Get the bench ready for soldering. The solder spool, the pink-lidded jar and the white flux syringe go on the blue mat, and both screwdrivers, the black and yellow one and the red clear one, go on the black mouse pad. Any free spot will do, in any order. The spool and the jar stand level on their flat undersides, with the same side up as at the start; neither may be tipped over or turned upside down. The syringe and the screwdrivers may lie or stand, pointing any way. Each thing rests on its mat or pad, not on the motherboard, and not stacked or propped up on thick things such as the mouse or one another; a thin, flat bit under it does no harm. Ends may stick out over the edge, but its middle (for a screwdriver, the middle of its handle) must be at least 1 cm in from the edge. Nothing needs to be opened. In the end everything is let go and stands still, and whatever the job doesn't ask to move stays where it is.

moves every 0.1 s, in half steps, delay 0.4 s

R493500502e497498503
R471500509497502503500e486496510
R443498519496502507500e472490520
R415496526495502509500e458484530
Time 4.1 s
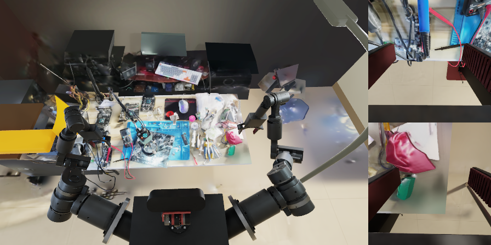C559 R597773392498600504600502501088e624743345 L373762368499600500600501503087e340735336

R392492531494504511500e447478537
R375488534494504511500e437468542
R361484531493504508500e430458546
R352480526492506504500e425448548
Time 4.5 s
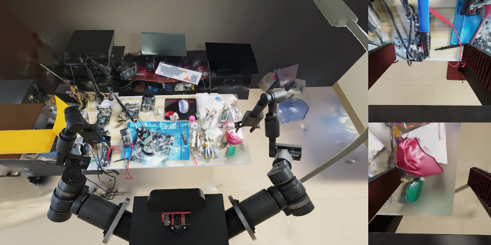C559 R588773396494600503600506498087e620740348 L373762368499600500600501503087e340735336

R349476523496508501500e421438547
R354472518497510497500e418430542
R366472516500512494500e419422538
R378470518504514489500e421416533
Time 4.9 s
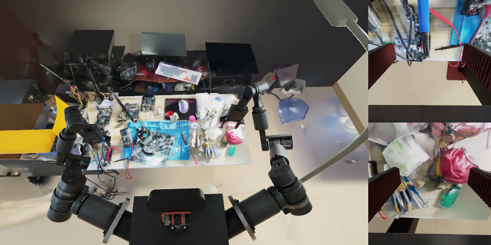C559 R561770403488599499599512491087e607732357 L373762368499600500600501503087e340735336

R396470520507516485500e425410527
R414468524512518483500e430408519
R435468531516520484500e439410513
R450466536520522486500e447416505
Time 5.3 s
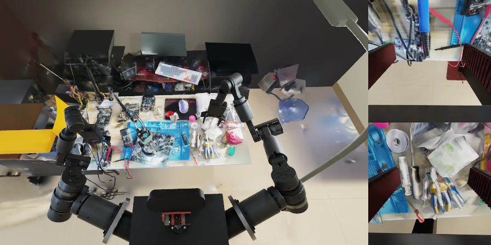C559 R533765407492600500598508480087e592717364 L373762368499600500600501503087e340735336

R468464540520522486500e453420501
R478462539519520487500e459428497
R488466536518518491500e468442495
R492472529515514492500e477458494
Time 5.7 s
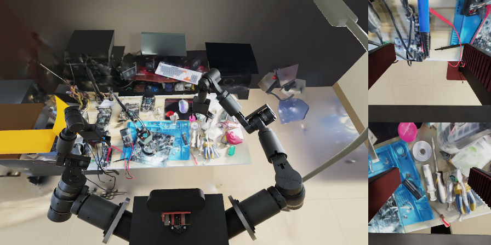C559 R519759413503599510593501464087e580700368 L373762368499600500600501503087e340735336

R498482518508508494500e484474497
R498490506e492488497
hold
hold
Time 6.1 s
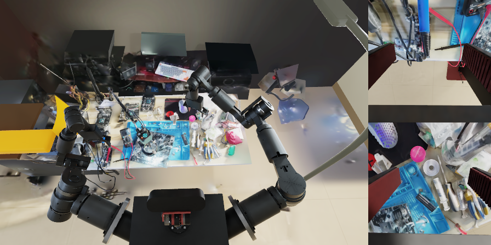C559 R516753421511597521588501452087e574689368 L373762368499600500600501503087e340735336

hold
hold
hold
hold
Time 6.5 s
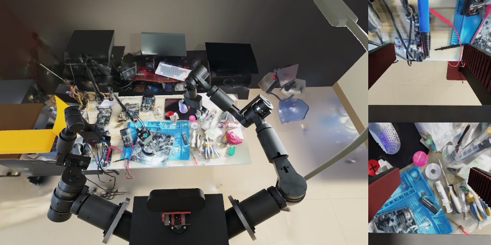C559 R515752421512597522587500451087e573690367 L373762368499600500600501503087e340735336

hold
hold
R501548504e506528500
R499652510e514582496
R502732501e520620490
R507702485e520604486
R507596485e511550491
R503524492
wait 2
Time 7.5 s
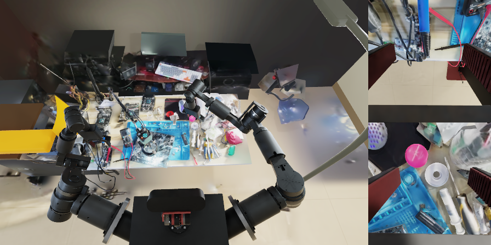C559 R516787422513597522587499451087e575701366 L373762368499600500600501503087e340735336

hold
R499510502502500501479
R499520502500500500479
R498524499500500500485
R496524499
R496524499500498500505
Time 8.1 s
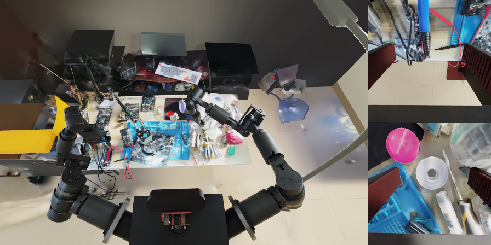C559 R515790421512597523587500451082e575707365 L373762368499600500600501503087e340735336

R498524499
R500514500
R501508498
R500506500
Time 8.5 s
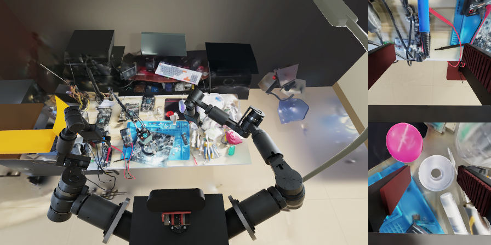C559 R515794422512597523587501451065e575708364 L373762368499600500600501503087e340735336

R500506500500500500460
R500502500500500500460
R500500500500500500460
R500500500500500500460
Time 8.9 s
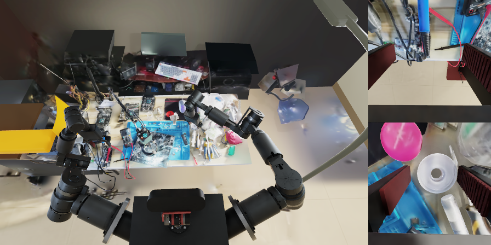C559 R515796422512597523587501451065e575709364 L373762368499600500600501503087e340735336

R501500498500500500460
R501500498500500500460
R500490500
R500480500
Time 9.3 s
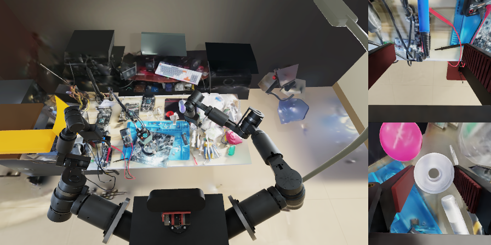C559 R515797422512597523587501451052e575709364 L373762368499600500600501503087e340735336

R500476500
R500474500
R500474500
R499474502
R499474502
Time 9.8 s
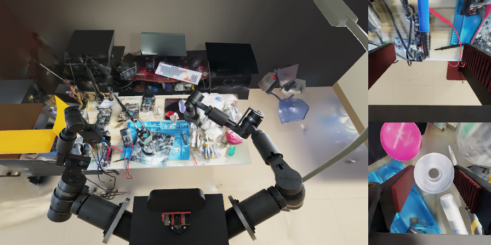C559 R515795421512597523587500451053e575709364 L373762368499600500600501503087e340735336

R500474500
R498484499
R498494499
hold
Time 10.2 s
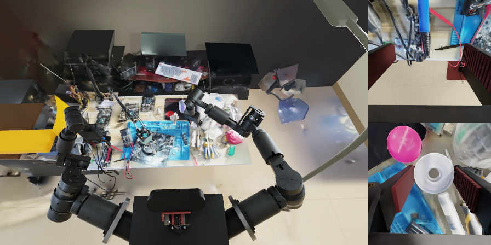C559 R515790422513597523587500451053e575707365 L373762368499600500600501503087e340735336

hold
R473500474500494500490e489500496
R406506403500480500490e462504487
R347514315501464503490e434508476
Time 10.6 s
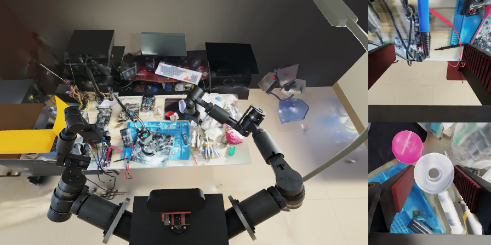C559 R515788422513596523587500451053e573706364 L373762368499600500600501503087e340735336

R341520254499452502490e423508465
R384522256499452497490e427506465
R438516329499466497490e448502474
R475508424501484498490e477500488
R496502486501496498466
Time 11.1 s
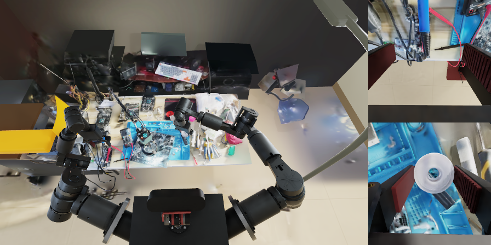C559 R490790390506597525595502469053e566706361 L373762368499600500600501503087e340735336

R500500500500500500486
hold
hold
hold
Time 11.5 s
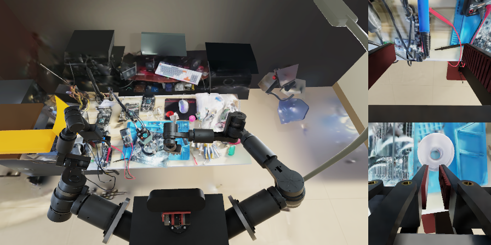C559 R482792367504597525599501484000e558707358 L373762368499600500600501503087e340735336

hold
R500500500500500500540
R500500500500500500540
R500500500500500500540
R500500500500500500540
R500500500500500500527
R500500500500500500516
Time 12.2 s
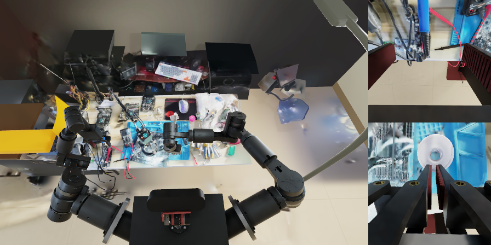C559 R482792367503597525599501484026e558707358 L373762368499600500600501503087e340735336

hold
hold
hold
hold
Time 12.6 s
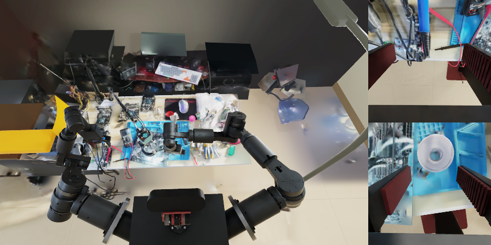C559 R482792367503597525599501484066e558707358 L373762368499600500600501503087e340735336

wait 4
R503494516500490500500e511488510
R507480542500470500500e533464526
R508474551500468500500e539456528
R506484532502486501500e522474516
R503496510
hold
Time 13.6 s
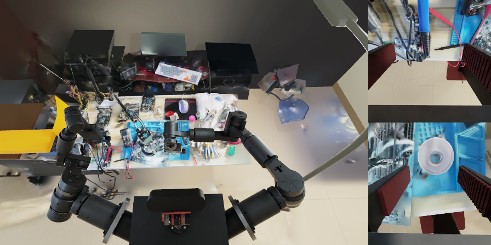C559 R483791371501597525600500495066e560705359 L373762368499600500600501503087e340735336

hold
hold
R500512500
R500522500
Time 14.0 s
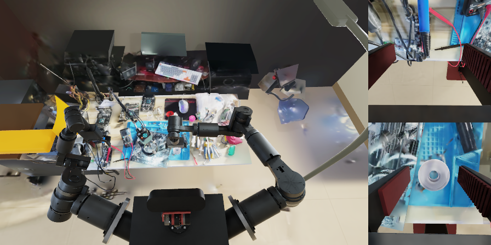C559 R484788375499597526600500501066e564701362 L373762368499600500600501503087e340735336

R501516498
R501514498
R500518500
R500518500
R501516498
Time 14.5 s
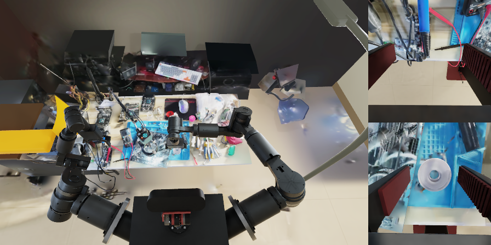C559 R483791375499597526600501501066e564702362 L373762368499600500600501503087e340735336

R500516500
R500516500
R500512500
R501510498
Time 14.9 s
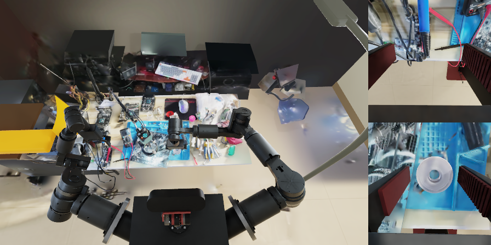C559 R483794375499597526600501501066e564703361 L373762368499600500600501503087e340735336

R500508500
R500504500500500500460
R500502500500500500460
R500502500500500500460
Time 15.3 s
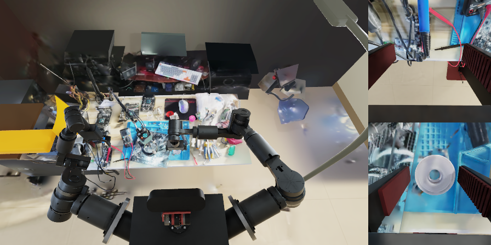C559 R483797375499597526600501501066e564704361 L373762368499600500600501503087e340735336

R500500500500500500460
R500500500500500500460
R500500500500500500460
R500490500
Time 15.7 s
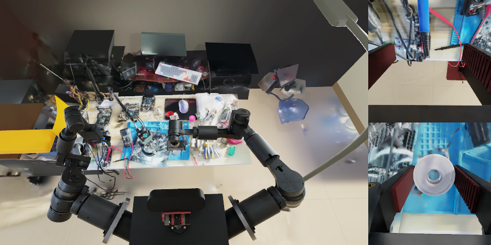C559 R483797375499597526600501501053e564705361 L373762368499600500600501503087e340735336

R500478500
R500472500
R500472500
R499482502
R499494502
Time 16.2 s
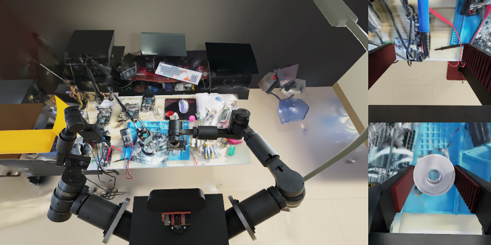C559 R484796375499597526600500502053e564704361 L373762368499600500600501503087e340735336

hold
hold
R499502485500510500490e490512492
R497506459500530500490e470534477
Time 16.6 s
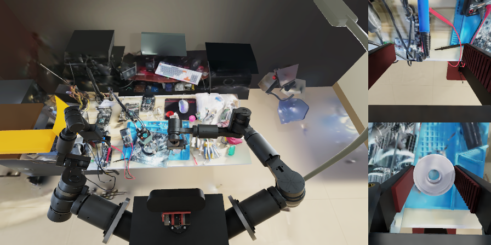C559 R484793375499597526600500502053e563703361 L373762368499600500600501503087e340735336

R494508449498532499490e465538473
R494506468498514499490e480522485
R497502490
hold
hold
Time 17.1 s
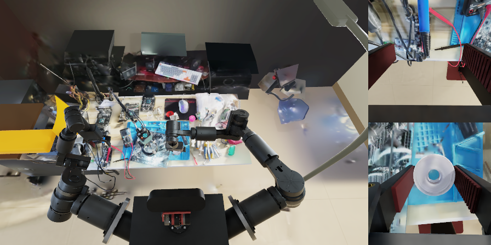C559 R483793369504597526599500485053e560706359 L373762368499600500600501503087e340735336

hold
R502506501
R500512500
R500516500
R500514500
R500510500
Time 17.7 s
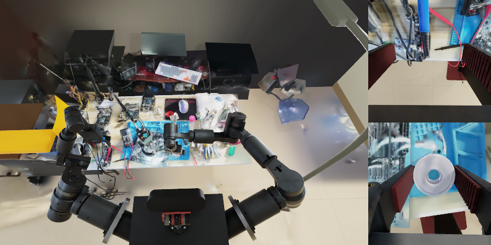C559 R483794368504597525599500484053e558708357 L373762368499600500600501503087e340735336

R500506500
R500506500
R500504500500500500515
R500502500500500500515
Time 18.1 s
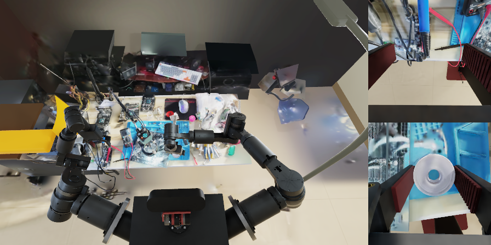C559 R483796368504597525599500484053e558709357 L373762368499600500600501503087e340735336

R500502500500500500514
R500502500500500500507
hold
hold
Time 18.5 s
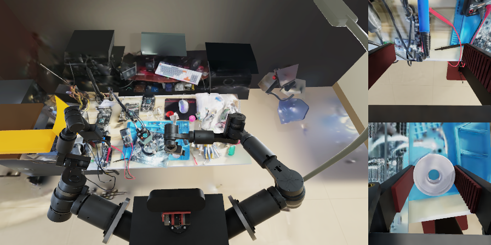C559 R483797368504597525599500484060e558709357 L373762368499600500600501503087e340735336

hold
R500488500
R500478500
R500474500
R500472500
R500482500
R500494500
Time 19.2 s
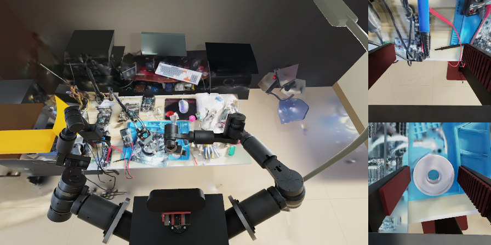C559 R483796368504597525599500484065e558709357 L373762368499600500600501503087e340735336

hold
hold
R504500518502498501500e509498505
R515504568506494502500e528490518
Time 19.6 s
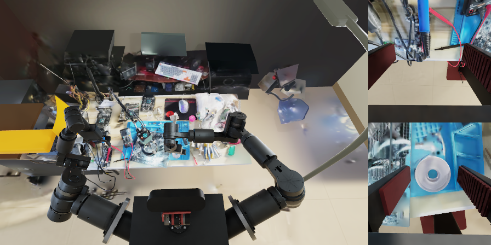C559 R483792368504597525599500484065e559707358 L373762368499600500600501503087e340735336

R532506631510492501500e553480531
R555500686516490501500e574470538
R578490712521488501500e590464539
R597480719523490499500e596460535
R605472702522492497500e588462526
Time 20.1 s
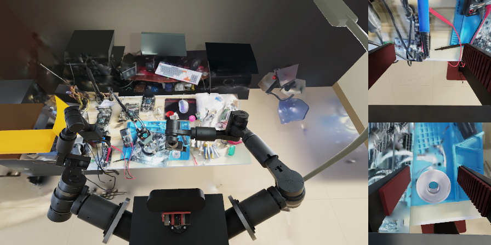C559 R485793380502596528599502489065e565705361 L373762368499600500600501503087e340735336

R595470663518492496500e573468516
R563478600513496498500e547480510
R528490541506500500500e520492503
R506498508
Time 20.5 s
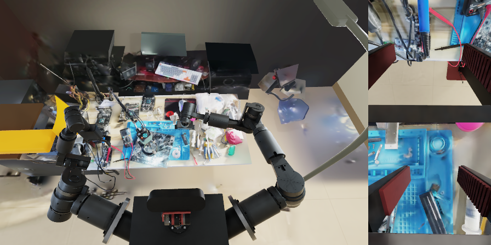C559 R502789423499590543600502499065e580699367 L373762368499600500600501503087e340735336

hold
hold
hold
R500510500500500500495
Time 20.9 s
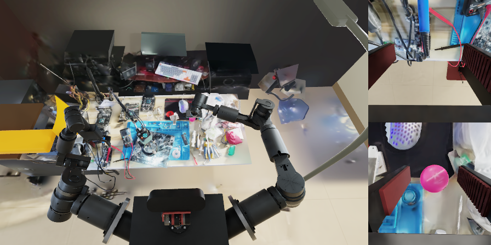C559 R511786436499588548600501501065e588695369 L373762368499600500600501503087e340735336

R500520500498500499495
R501516498
R503516499
R501518498
R501518498
R500516500
